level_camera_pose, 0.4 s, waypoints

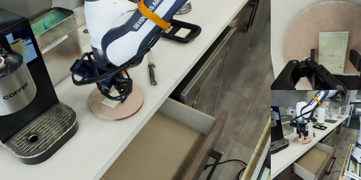R -96 566 580, 0 100 1, -83 0 56, 66. Camera 790, -3 68 73, 100 5 0
R476642395500600501417500556066

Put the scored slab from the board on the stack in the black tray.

R476641395500600500417501556022
